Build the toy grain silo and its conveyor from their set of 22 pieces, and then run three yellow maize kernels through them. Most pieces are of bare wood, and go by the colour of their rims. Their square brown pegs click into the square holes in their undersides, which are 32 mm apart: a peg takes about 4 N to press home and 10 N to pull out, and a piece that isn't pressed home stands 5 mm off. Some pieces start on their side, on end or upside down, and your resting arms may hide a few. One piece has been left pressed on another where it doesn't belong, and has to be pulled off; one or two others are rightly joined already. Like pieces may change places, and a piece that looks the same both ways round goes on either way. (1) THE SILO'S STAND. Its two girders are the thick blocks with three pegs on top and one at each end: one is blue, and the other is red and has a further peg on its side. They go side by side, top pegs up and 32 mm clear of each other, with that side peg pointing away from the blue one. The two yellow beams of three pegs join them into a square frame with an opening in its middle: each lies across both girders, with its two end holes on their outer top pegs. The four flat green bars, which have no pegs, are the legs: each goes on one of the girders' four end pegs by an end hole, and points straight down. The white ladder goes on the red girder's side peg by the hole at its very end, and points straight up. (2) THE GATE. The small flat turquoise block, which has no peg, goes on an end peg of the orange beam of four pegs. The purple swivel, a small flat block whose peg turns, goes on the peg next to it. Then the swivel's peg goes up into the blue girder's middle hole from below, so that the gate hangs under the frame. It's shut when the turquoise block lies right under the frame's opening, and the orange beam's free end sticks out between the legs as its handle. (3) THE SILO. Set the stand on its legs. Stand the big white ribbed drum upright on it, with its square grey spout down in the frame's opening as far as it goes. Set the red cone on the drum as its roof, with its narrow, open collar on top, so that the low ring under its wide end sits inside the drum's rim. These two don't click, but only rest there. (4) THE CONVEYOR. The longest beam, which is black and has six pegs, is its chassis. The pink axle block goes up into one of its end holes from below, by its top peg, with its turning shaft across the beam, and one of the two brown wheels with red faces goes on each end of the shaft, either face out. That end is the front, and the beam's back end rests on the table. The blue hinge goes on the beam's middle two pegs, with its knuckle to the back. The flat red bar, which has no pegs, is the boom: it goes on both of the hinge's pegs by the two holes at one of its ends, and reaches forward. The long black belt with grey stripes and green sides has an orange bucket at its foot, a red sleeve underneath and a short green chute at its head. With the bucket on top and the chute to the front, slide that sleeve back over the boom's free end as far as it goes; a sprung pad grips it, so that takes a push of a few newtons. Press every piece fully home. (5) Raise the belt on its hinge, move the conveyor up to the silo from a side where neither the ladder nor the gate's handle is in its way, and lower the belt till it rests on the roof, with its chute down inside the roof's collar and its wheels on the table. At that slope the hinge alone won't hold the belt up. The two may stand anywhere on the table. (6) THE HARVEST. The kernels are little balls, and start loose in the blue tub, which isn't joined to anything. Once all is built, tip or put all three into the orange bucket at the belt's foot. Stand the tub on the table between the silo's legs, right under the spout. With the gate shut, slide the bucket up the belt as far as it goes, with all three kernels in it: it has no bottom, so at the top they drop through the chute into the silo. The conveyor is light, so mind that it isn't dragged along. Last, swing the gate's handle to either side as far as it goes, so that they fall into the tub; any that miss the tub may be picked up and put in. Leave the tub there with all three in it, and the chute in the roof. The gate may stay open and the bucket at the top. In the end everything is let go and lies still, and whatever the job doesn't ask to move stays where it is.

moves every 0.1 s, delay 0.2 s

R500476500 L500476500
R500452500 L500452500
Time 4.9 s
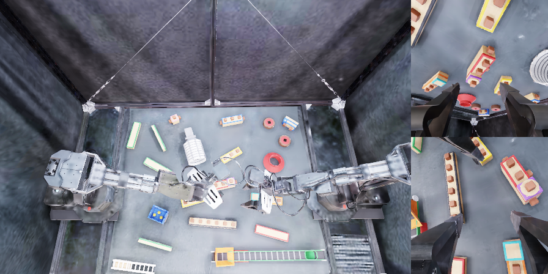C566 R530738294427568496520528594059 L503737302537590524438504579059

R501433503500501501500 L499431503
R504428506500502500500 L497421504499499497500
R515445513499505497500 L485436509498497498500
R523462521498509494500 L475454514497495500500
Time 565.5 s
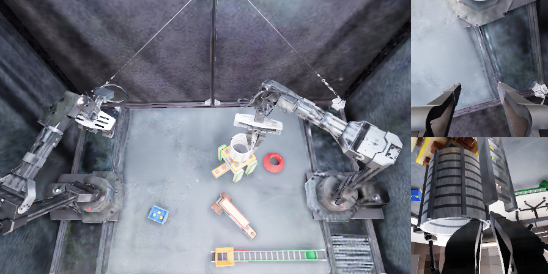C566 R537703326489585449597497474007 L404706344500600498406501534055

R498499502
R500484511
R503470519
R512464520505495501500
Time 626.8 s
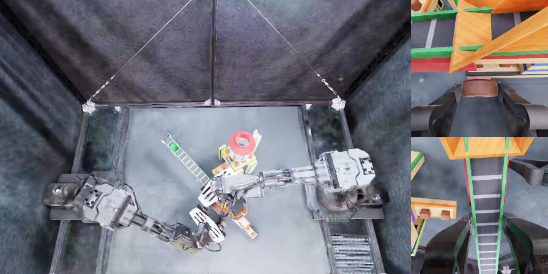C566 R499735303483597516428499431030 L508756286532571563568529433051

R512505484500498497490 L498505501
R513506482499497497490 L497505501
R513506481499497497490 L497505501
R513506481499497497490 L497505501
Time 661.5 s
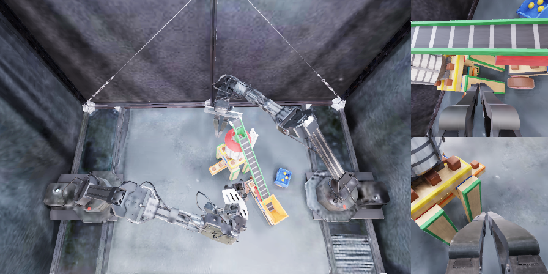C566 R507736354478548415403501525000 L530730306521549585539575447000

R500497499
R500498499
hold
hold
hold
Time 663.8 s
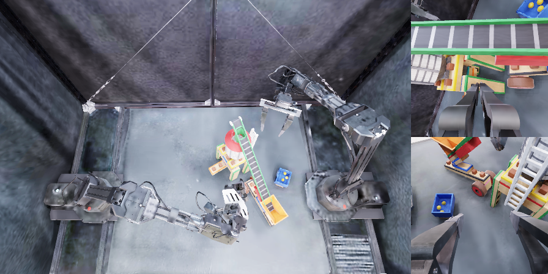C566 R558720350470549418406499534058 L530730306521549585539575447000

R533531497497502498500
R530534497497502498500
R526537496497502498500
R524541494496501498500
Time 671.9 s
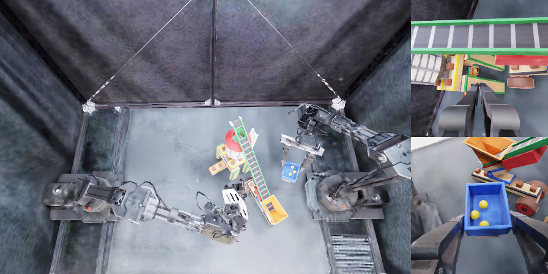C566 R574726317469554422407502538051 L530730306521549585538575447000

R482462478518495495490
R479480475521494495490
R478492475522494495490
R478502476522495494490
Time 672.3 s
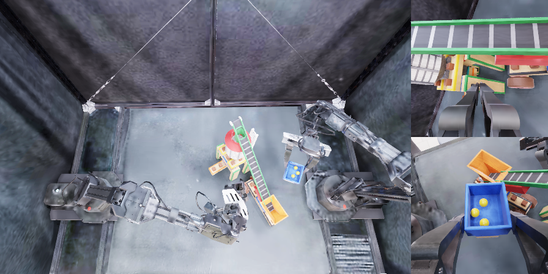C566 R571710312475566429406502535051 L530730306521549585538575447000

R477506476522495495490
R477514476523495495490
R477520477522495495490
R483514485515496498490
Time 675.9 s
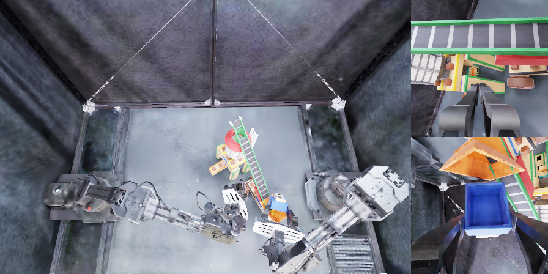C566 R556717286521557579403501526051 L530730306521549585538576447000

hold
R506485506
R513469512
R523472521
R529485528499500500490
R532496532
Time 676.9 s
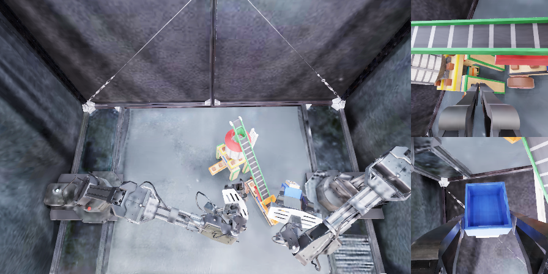C566 R567708296519560578403498525051 L530730306521549585538576447000

R508513527488505507490
R504516526485505509490
R500518527483506511490
R499519526483506512490
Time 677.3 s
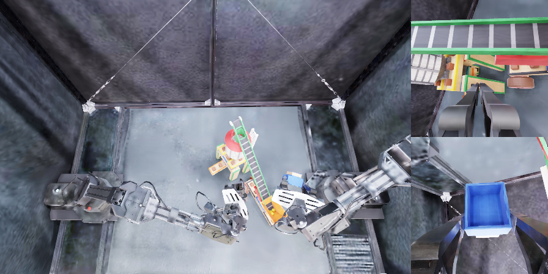C566 R570711306515572568405491530051 L530730306521549585538576447000

R498520525483506512490
R497520524482506512490
R497520524482506512490
R497520523482506513490
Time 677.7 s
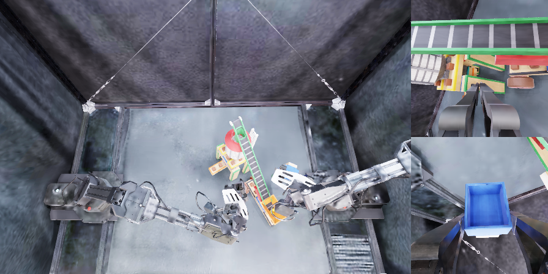C566 R568716315506586550409484539051 L530730306521549585538576447000

R497521523482506512490
R497521522481507512490
R495521522481507513490
R496520522481507513490
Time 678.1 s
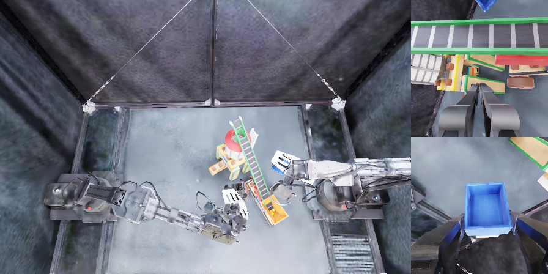C566 R567722323494595530415479548051 L530730306521549585538576447000

R495520521481507514490
R495520520480508514490
R495521520479509513490
R494521520479509513490
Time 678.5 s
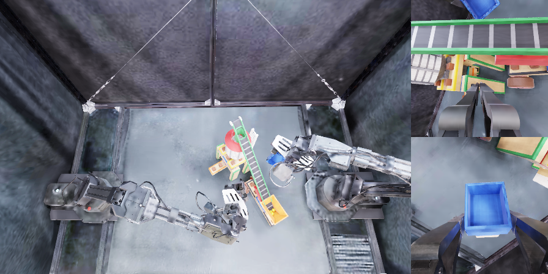C566 R565726330481597513420477556051 L530730306521549585538576447000

R494520521479509514490
R493519521479509515490
R493518521479509515490
R492515522479509515490
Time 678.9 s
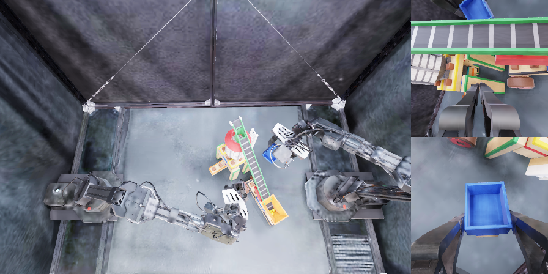C566 R563733339464593491429479567051 L530730306521549585538576447000

R491513523479508515490
R491513524480508516490
R492512525480508516490
R492512525480509516490
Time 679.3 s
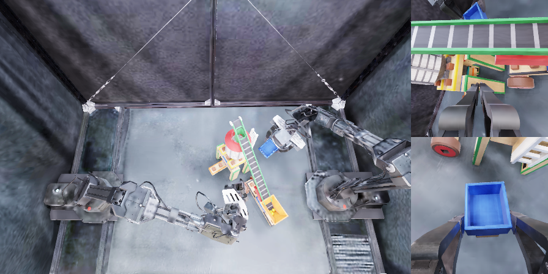C566 R561739346449582473436485576051 L530730306521549585538576447000

R492511525480509516490
R491511524481508516490
R482510512483507514490
R473510500485507513490
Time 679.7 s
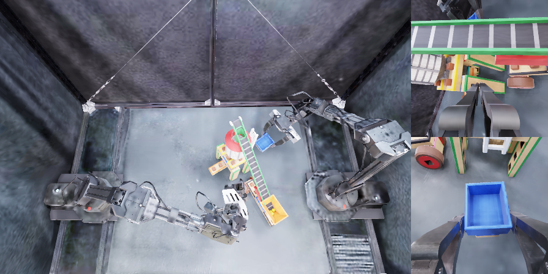C566 R558745354434564460444494583051 L530730306521549585538576447000

R467507485490504508490
R467503477495502505490
R471502473498501502490
R480502479
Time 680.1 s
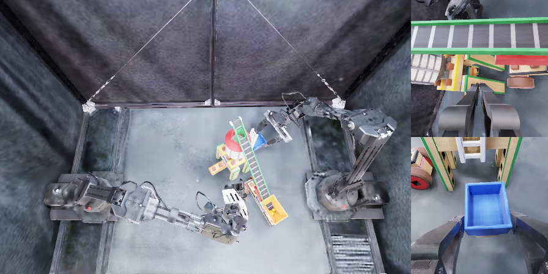C566 R551748355425550457450500586051 L530730306521549585538576447000

R487506486
R491510491
R493513492
R495514492
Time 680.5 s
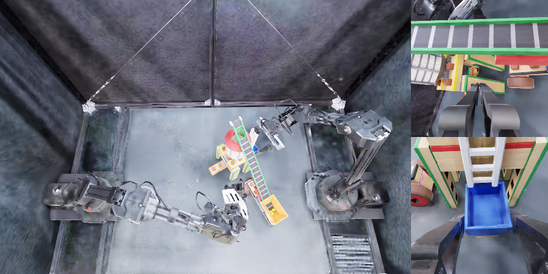C566 R542750347425549456449500586051 L530730306521549585538576447000

R496512493497501501490
R498508495
R499508495
R500509496
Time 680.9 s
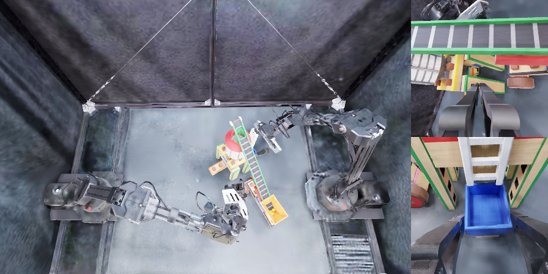C566 R541754345425549456449500586051 L530730306521549585538576447000

R501510496
R501510497
R501506497
R501504498
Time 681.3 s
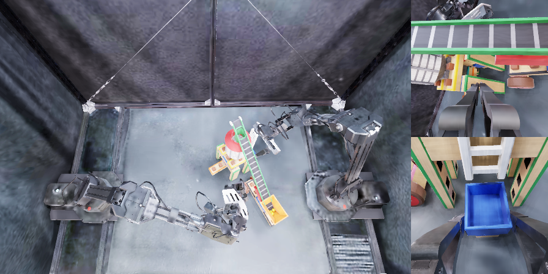C566 R540756345425549456449500586051 L530730306521549585538576447000

R501502497
R501502497
R501501497
R501501497
R501501497
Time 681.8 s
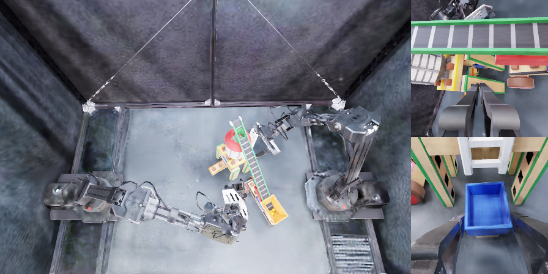C566 R540757345425549455449500586051 L530730306521549585538576447000

hold
hold
hold
hold
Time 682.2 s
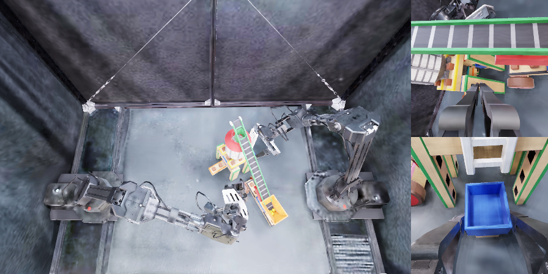C566 R540758344424548456450501587051 L530730306521549585538576447000

R500500500500500500514
R500500500500500500509
R500500500500500500507
hold
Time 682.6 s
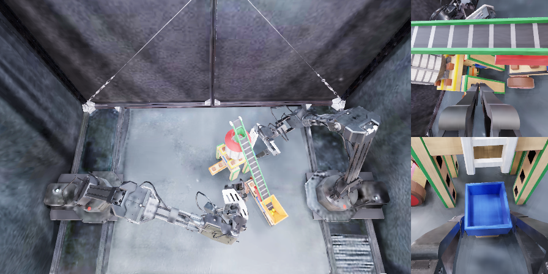C566 R540758344424548456450501587054 L530730306521549585538576447000

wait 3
R500499502
R499498503501500500500
R511491508
R521484513
R520483515
R520485517498502506500
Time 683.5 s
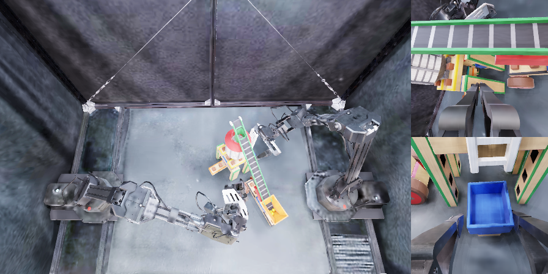C566 R541757344425548455449501586058 L530730306521549585538576447000

R518488514495501511500
R514492513496501510500
R510498510494501512500
R507501506492500515500
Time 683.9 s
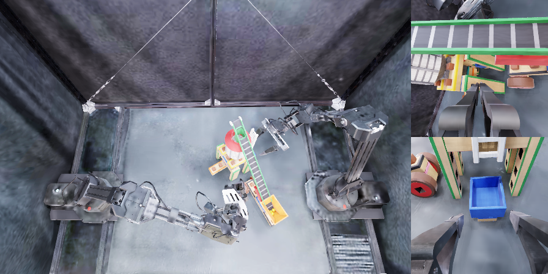C566 R549752348421540454450501587058 L530730306521549585538576447000

R502505503493500512500
R498506504497501506500
R494507502499501503500
R494507500
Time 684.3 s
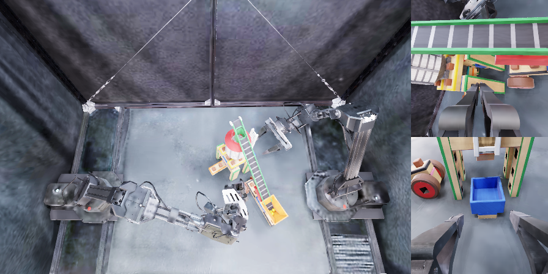C566 R551754349416525451450502586058 L530730306521549585538576447000

R494507499
R494506499500499501500
R494507499
R494505499
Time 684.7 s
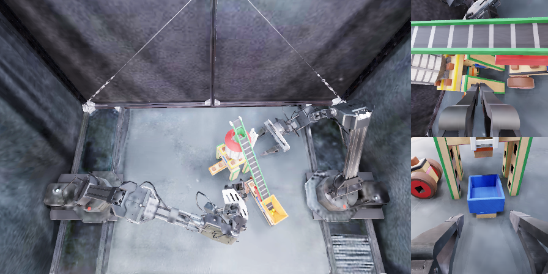C566 R550756349415523452451502587058 L530730306521549585538576447000

R496503500
R497501501
R498500501
R499500502
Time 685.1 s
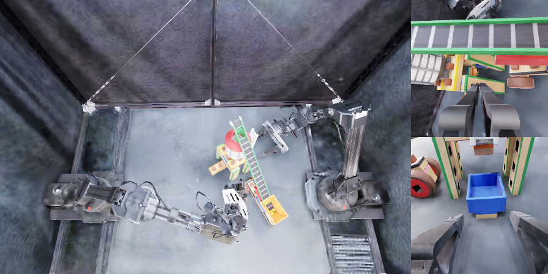C566 R548758348415522451450502587058 L530730306521549585538576447000

hold
hold
hold
hold
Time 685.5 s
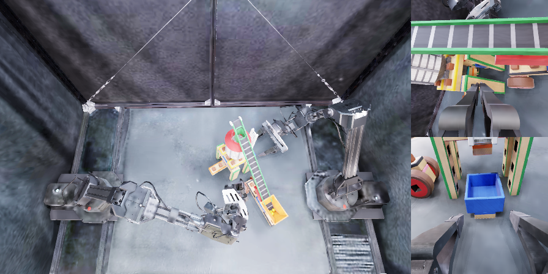C566 R548758349416522451450502587058 L530730306521549585538576447000

R492500495500500501472
R484500490500500501472
R479500485500500501482
R478500484
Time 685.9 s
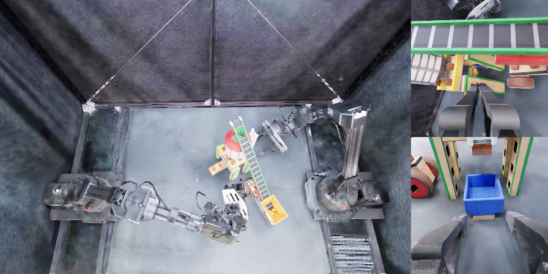C566 R546758348415522451450501587040 L530730306521549585538576447000

R480500486
R482499488
R487499490
R489500491
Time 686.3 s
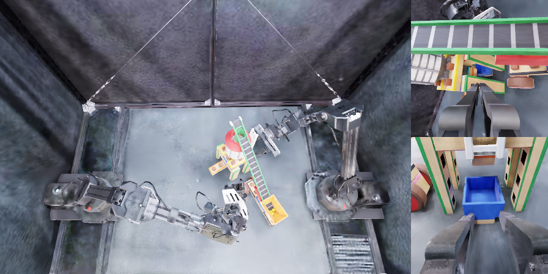C566 R539758344416521451450500586030 L530730306521549585538576447000

R491499494
R492499494
R493499494
R496499495
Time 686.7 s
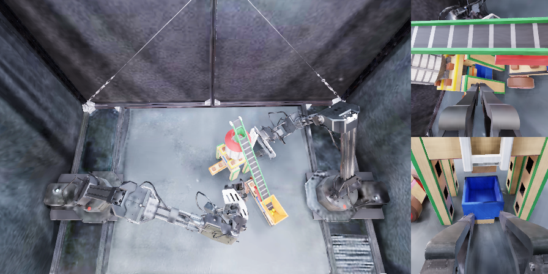C566 R534758342415521451450500587030 L530730306521549585538576447000

R496499496
R495499495
R494498495
R497499495
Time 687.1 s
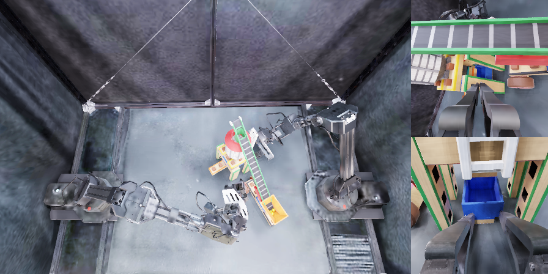C566 R532758340415521451450500587030 L530730306521549585538576447000

R500499497
R501499498
R501499499
R501498499
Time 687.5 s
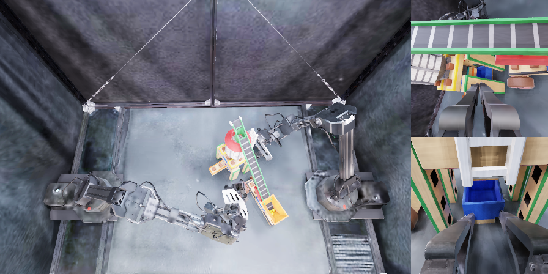C566 R531758339415521451450500586030 L530730306521549585538576447000

R501498499
hold
hold
hold
hold
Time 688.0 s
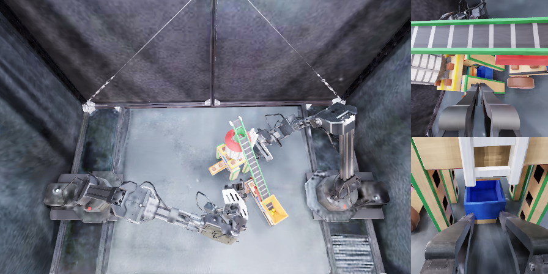C566 R531758339415521451450500587030 L530730306521549585538576447000

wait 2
R512494507 L500506497496501497540
R524489513 L499510495491501494540
R528487517 L498510493489502493540
R527480516 L498506493488502492529
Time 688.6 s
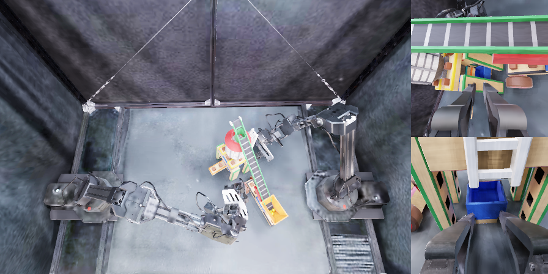C566 R533757339416521450449500586030 L530732305522550583539574445020

R523472513 L499506492488501491516
R520470510 L498507494488501492506
R513467506 L498507495489501493500
R506463503 L498507495489501493500
